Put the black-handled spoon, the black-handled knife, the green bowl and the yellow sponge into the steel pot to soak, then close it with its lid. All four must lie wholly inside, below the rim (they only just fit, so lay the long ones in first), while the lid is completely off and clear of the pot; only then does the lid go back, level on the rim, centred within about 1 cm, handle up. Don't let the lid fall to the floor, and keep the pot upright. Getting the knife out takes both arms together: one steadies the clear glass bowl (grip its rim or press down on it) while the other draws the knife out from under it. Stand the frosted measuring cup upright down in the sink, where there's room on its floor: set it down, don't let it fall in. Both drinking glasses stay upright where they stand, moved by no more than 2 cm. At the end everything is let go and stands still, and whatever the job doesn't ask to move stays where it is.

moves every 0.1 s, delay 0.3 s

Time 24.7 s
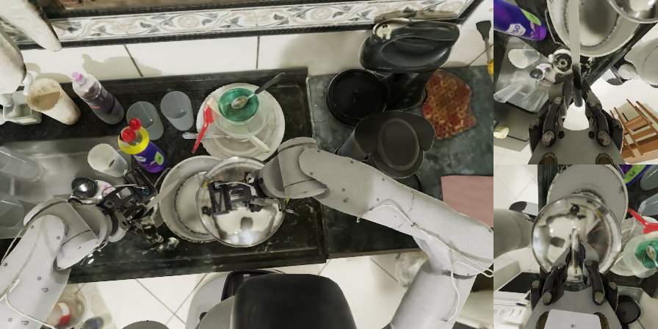C577 R499719279449586492485500599014e602672249 L442714268518597516570499428014e401640186

R563497501500513501490 L539538508498501502490
R559498501500513501490 L523549504e510500544
R543498501501510501490 L508555498498501502490e501508540
R530498501501507501490 L504555496
R514498501501503500490 L501551495
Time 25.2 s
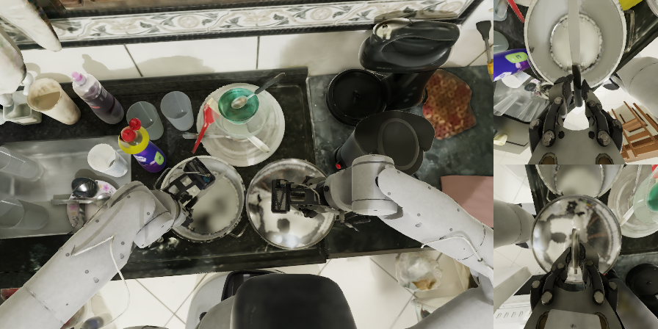C577 R530719278449586504507500600014e625675232 L465728275515598515569500428014e412632208

R505498501e502493493 L499548494
Re500491496 L499537495
R500498501 L499529495e498513521
L500522498e497512517
L501520498
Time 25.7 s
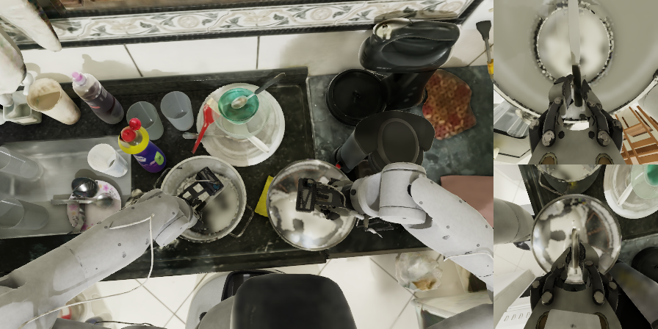C577 R538719278450586507513500599014e631677224 L466752274515598513569500427014e414636224

L501511499
L500504499
hold
hold
hold
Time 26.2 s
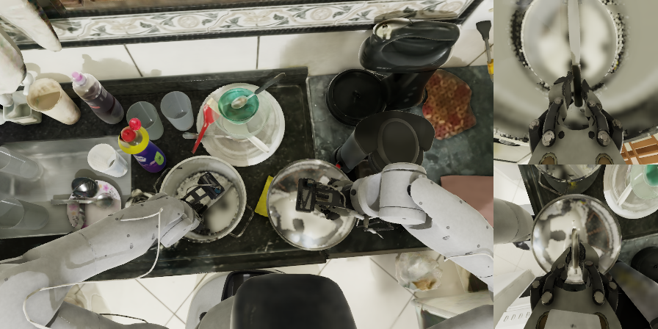C577 R538718278449586507513499599014e631676224 L466759273515598513568499427014e414640231

hold
L500500500500500500521
L500500500500500500521
L500500500500500500518
hold
hold
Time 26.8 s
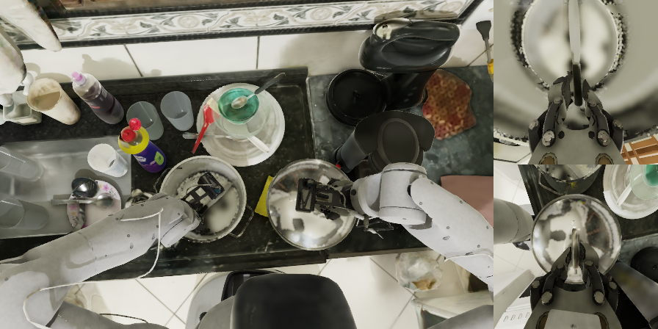C577 R538718278449586507513499599014e631676224 L466759273515598513569499427030e414640231

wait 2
L500491500
L500481500
L502462502501500498500
L503449503502500497500
L507440510508500493500
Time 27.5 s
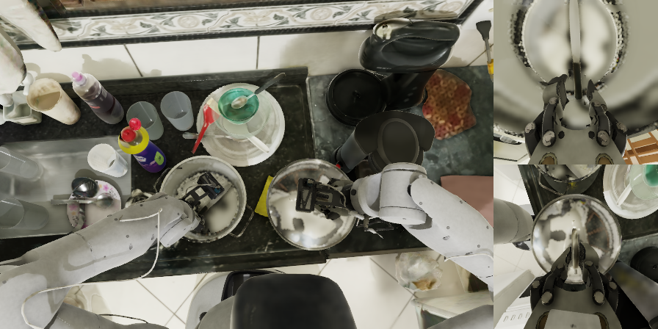C577 R538718278449586507513499599014e631676224 L466757273514598512569499427034e413639228

L511436515513501489500e469509453
L517445527514501486500e473515472
L524455539514502485500
L525475551512502488500
L526492557509502490500
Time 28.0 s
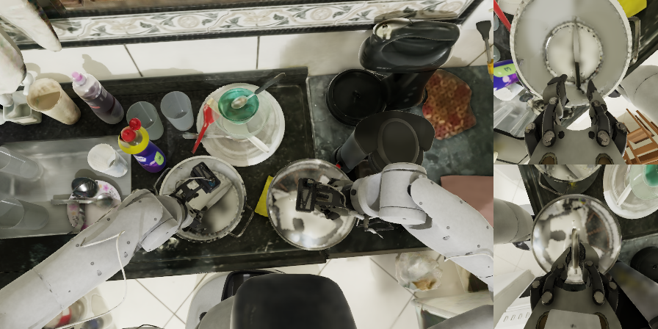C577 R538718278449586507513499599014e631676224 L470729278528593524567498426034e405638214

L525503557507502491500
L525504558507502491500e512513546
L526504557507502491500e513516545
L527504557507502491500
L526505558507502491500
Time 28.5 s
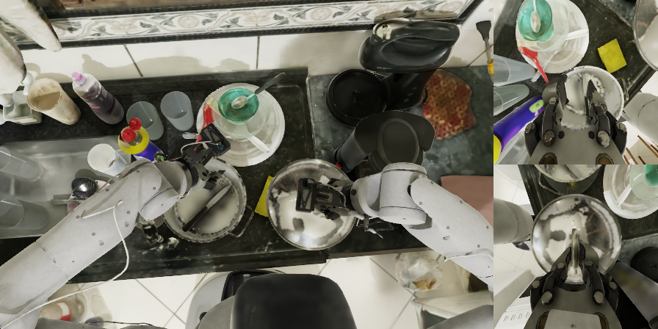C577 R538718278449586507513499599014e631676224 L484722306547580538564499423034e408642225

L526504559507502491500
L525505558507502491500
L526504558507502492500
L526507558507502492500
L527509558507502492500e530541537
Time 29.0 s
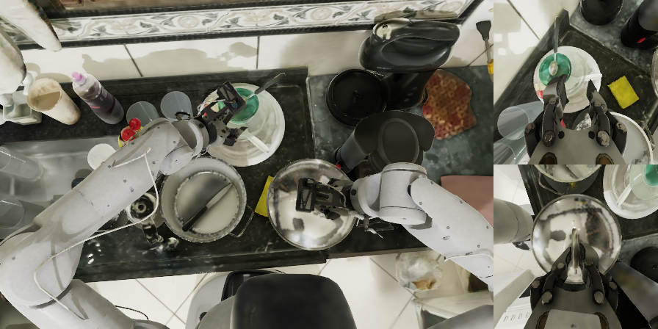C577 R538718278449586507513499599014e631676224 L497722332560566545561498421034e417650244

L525521551504501495500e533545534
L524529543502500497500
L519527529
L513520519
L505509510
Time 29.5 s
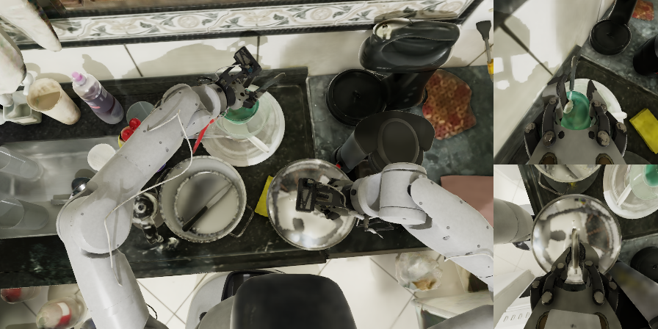C577 R538718278449586507513499599014e631676224 L511727359569553549558499419034e432666260

L502503503
hold
hold
hold
L502504501501503503500
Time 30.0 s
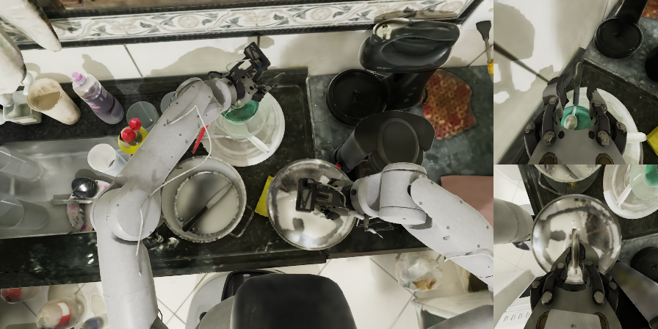C577 R538718278449586507513499599014e631676224 L516734365569553549558499419034e442677265

L503509501502505507500
L504517502502505508500
L504521503501505507500
L502521503501502504500
L500517503
L499509501500500501466
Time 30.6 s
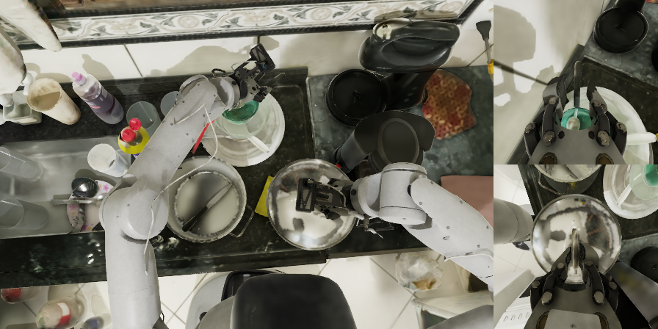C577 R538718278449586507513499599014e631676224 L517738366568557546553505415034e445679266

L500504500499500501466
L500500501500500500479
L500500500500500500487
L500500500500500500487
L500500500500500500487
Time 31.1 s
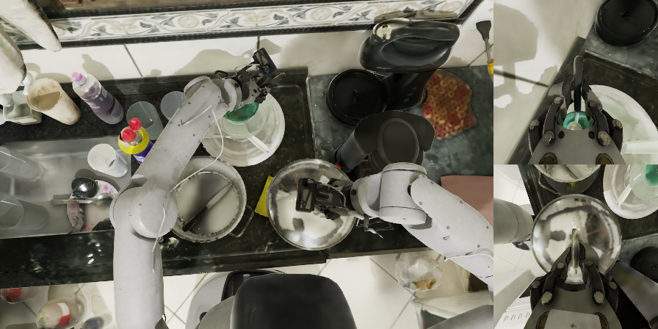C577 R538718278449586507513499599014e631676224 L518743367567558546552507415014e448682267

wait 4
L500490498
L500480496
L499464494
L499456492
L491451479
L484450468500499501490
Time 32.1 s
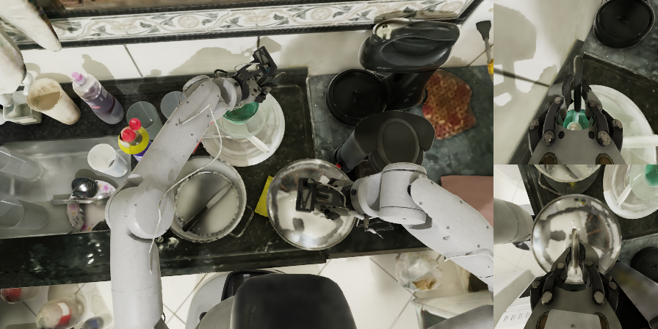C577 R538718278449586507513499599014e631676224 L518737365567559546552507415014e444676265

L478467452497496503490
L478485440494494504490
L479500431492494505490
L478501433493494505490
L479501433493494504490e462483461
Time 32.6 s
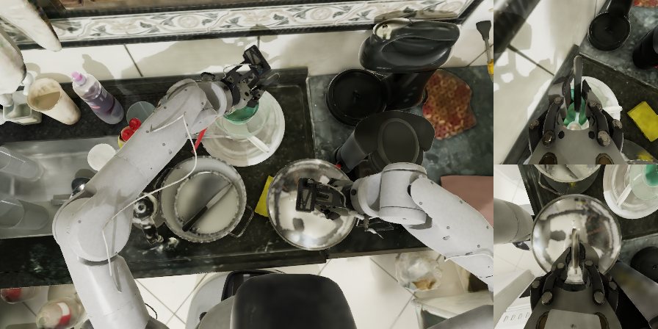C577 R538718278449586507513499599014e631676224 L510720351563562547556506418014e431658256

L478501434493493504490e463489461
L480500433493493504490
L480500433494493505490
L479503434494493505490
L479505435493493504490
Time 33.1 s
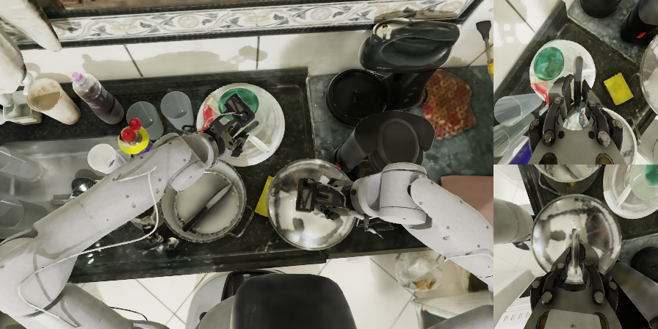C577 R538718278449586507513499599014e631676224 L496722315549574546568501426014e411647236

L483520447494494503490e476512477
L487535458496496503490e482516491
L494549474497499502490
L498554487
L498554494
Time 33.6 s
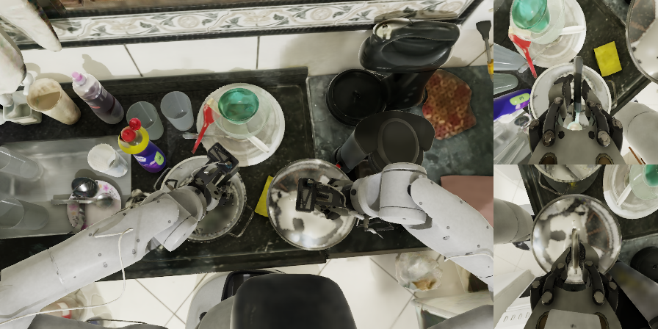C577 R538718278449586507513499599014e631676224 L485730288537581544576501435014e400648224

L498552495
L499541496
L498531497
L499523499
L499522500
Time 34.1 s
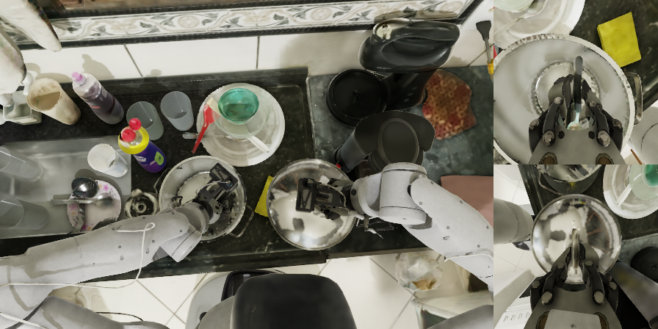C577 R538718278449586507513499599014e631676224 L485753285537582544576500435014e401654233

L499513500e500510507
L498506499e497506502
hold
hold
hold
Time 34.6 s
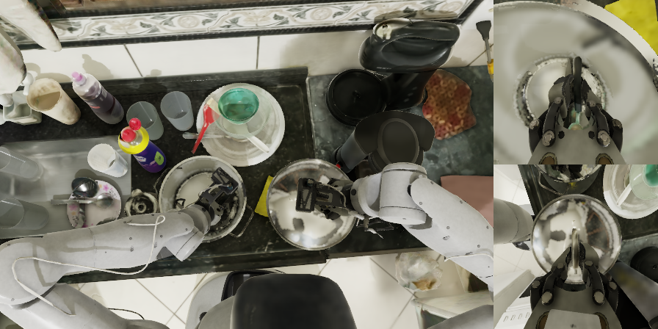C577 R538718278449586507513499599014e631676224 L485761285537582543576500435014e403658239

L500500500500499500514
L500500500500499500514
L501500499500500500512
hold
hold
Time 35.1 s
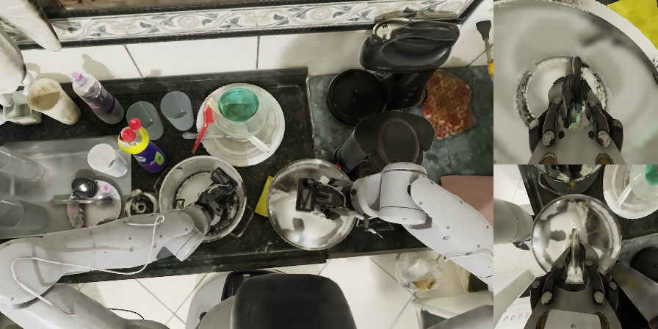C577 R538718278449586507513499599014e631676224 L484761285536582543576500435024e403659239

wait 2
L500491500
L500481500
L501460502
L501446503
L504434508
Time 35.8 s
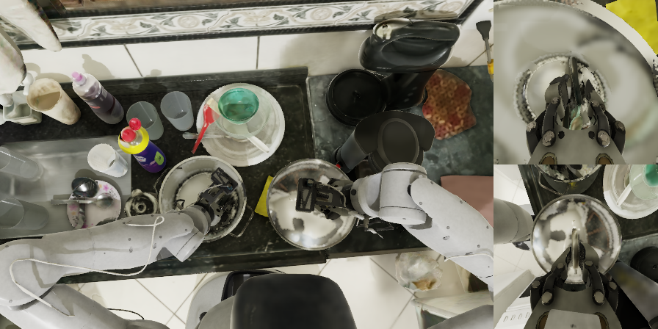C577 R538718278449586507513499599014e631676224 L484758285536583543576500435027e402657236

L507431510
L509438527501503502500e507484491
L511447542499507504500e521482510
L511469558497510508500
L510488565495512511500
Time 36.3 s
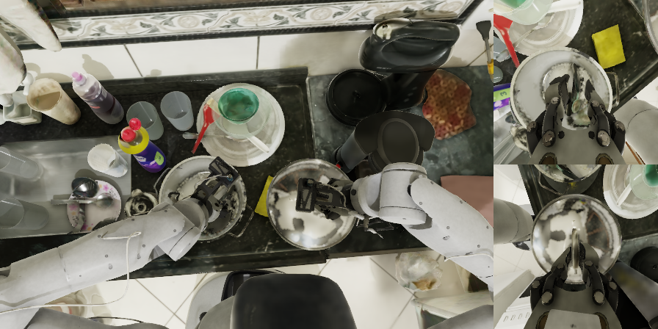C577 R538718278449586507513499599014e631676224 L487730287536584540574500433027e403649228

L509500567494513512500
L509501568494513512500
L509503568494512511496
L511504568495512511500
L512522554496508508500
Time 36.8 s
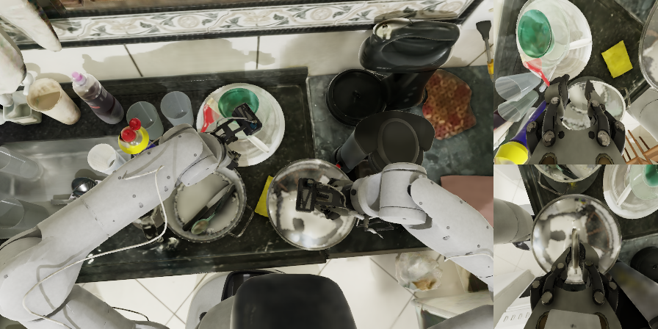C577 R538718278449586507513499599014e631676224 L493722317527593524556505417027e424647243

L513539539498504505500
L507540519498502502500e521535520
L503530509e507522511
L502513504
L501504502
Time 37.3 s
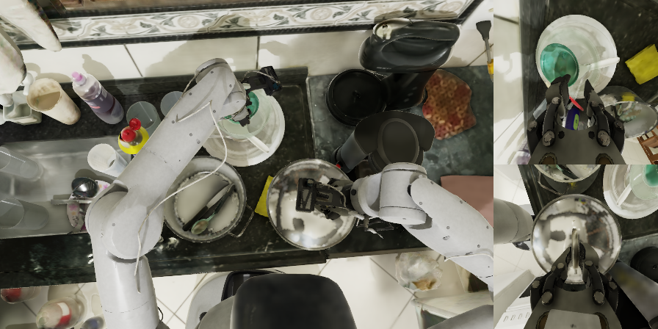C577 R538718278449586507513499599014e631676224 L500734339518597515543506410023e447660260

hold
hold
hold
hold
L502507500
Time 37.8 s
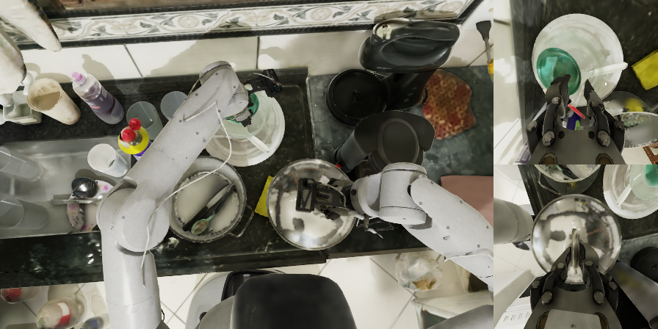C577 R538718278449586507513499599014e631676224 L500737340519597515543506410023e449665262

L504515499
L504520499
L503521500
L502517501
L501514502
L500507502500499501477
L499503501500499501477
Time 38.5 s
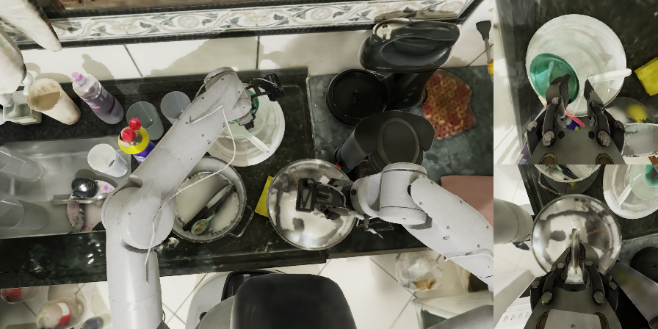C577 R538718278449586507513499599014e631676224 L503745340519597515543506410023e450667263

L499500501501500500488
L500501500500500500490
L499501499500500500490
L499501500500500500490
hold
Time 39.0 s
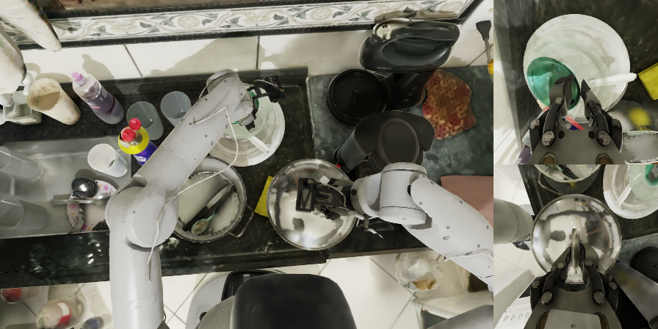C577 R538718278449586507513499599014e631676224 L503747341518597516543506410011e451669264

hold
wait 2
L500491500
L500481500
L501465502
L501454503
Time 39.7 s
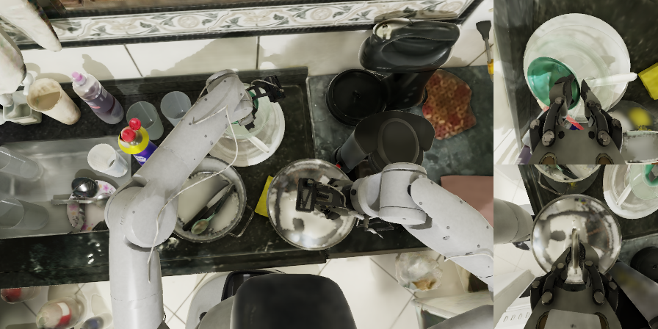C577 R538718278449586507513499599014e631676224 L502747340518597515543506410011e451667263

L497444496
L493438488502499500490
L484453468505497501490
L479473451508495502490
L472490438507496505490
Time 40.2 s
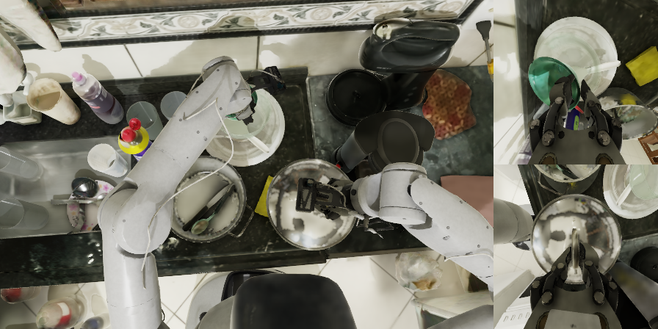C577 R538718278449586507513499599014e631676224 L500726338517597515544506410011e446659258

L473494437507496505490
L474497437507496504490e454480456
L474497438508495504490e456488456
L476497438508495504490
L476498438508496504490
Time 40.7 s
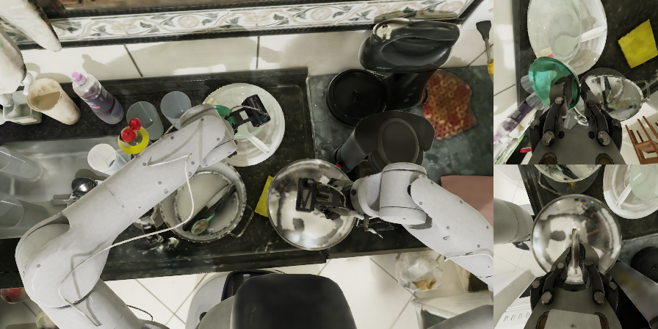C577 R538718278449586507513499599014e631676224 L486721311508596528552520417010e425642240

L479513450506497504490
L483529460505498503490
L491543478503499501490
L498549491
L499550497
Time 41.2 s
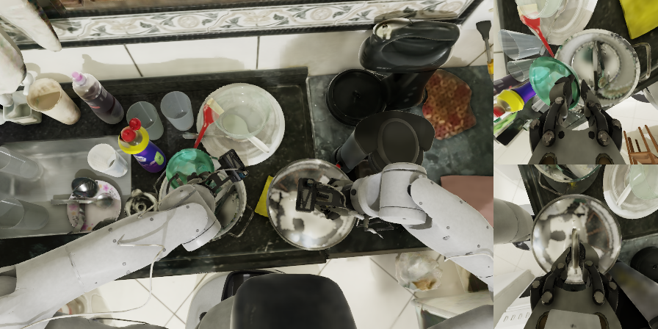C577 R538718278449586507513499599014e631676224 L473726285500592540557533425010e410640226

L499549497
L500537498
L499528497e504514520
L498522499e502512516
L501518500500500500492
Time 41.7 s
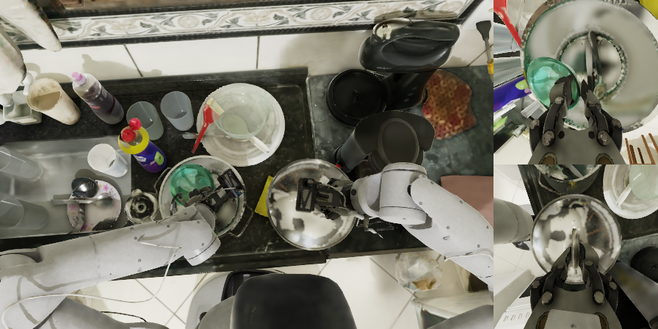C577 R538718278449586507513499599014e631676224 L473748283500591541557534425012e412644234

L501509501500500500492
L501502502500500500492
L501498503
L501498502
L501498502
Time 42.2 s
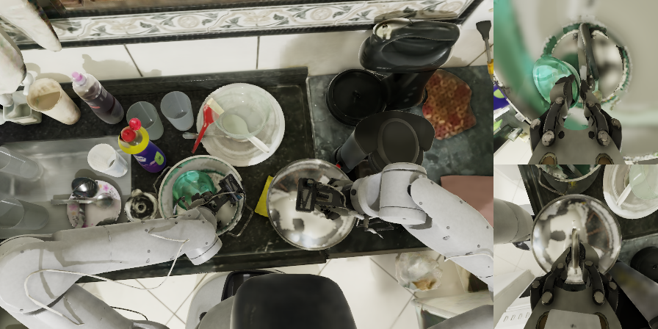C577 R538718278449586507513499599014e631676224 L473756282499592540557533425009e414648240

L501498502
L501498502
L501499502
L500499501
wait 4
R504500492 L500500500500500500516
R508500484 L500500500500500500516
R516499468 L500492496500500500513
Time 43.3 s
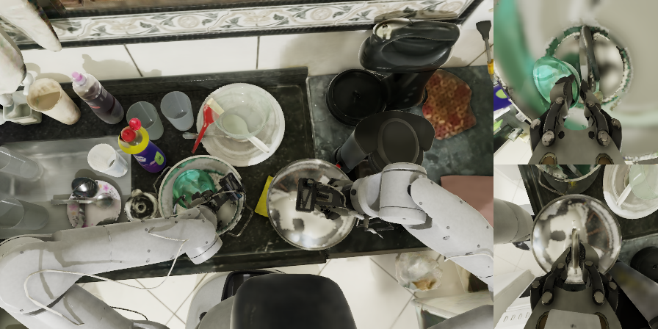C577 R538718278449586507513499599014e631676223 L473755282500591541557534425009e413648240

R522499457 L501484492
R536498457 L502468492
R547498463 L502456493
R553498479 L508444499501498499506
R554498491 L514439501499496498506
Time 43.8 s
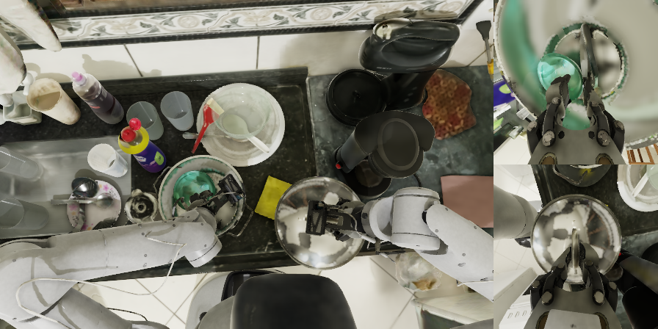C577 R545719264450586506512500599014e637680213 L472751280499592540557533425023e412646237

R536498499 L537456509495489495525
R520497501 L531480510497491496522
R517496499 L539494509494490496514
R514496500 L551498509489483494525e541504539
R511496500e500491485 L566498514488481492523e552509545
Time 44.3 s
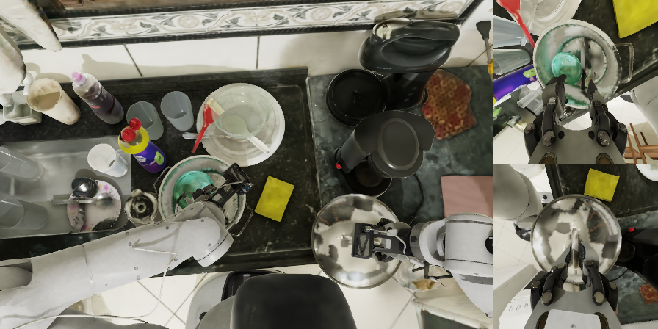C577 R566719255450586506513500599014e643691192 L482728280499594535566527430048e416639231

R508496501e499488486 L567502513487480492537
R505496501 L566503514487480492525
R504496501 L553522512490485494526
R501498500e498484492 L541541510493489495514
Re497478490 L521555505495494498508
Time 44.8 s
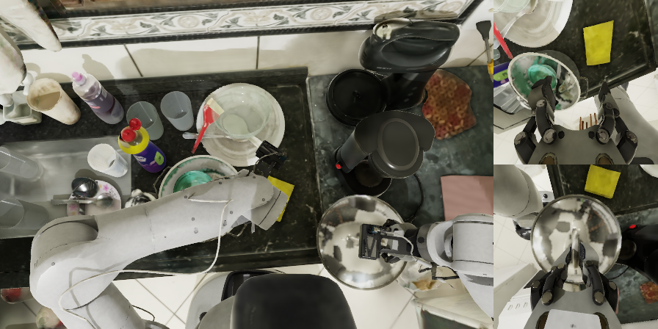C577 R570719254449586507513499599014e642688187 L510728285502599514589505454092e437643247

R503500500 L508558503497498499500e517524517
R502500500 L501546500e513514509
Re496480492 L498532501
Re495479491 L500515500
R503501500 L500506499
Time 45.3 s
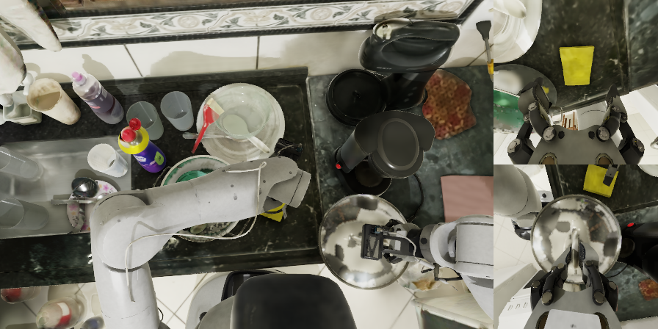C577 R570718254450586508513499599014e642683184 L521750288505600508593498463105e450654257

hold
hold
hold
hold
hold
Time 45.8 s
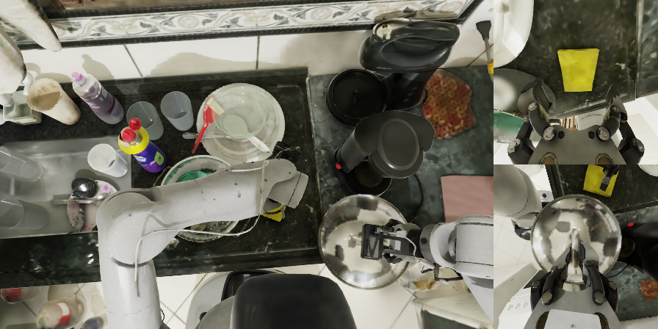C577 R570718254449586507513499599014e641679183 L521754288505600508593499463105e451656258

hold
hold
hold
L501507500
L501514500
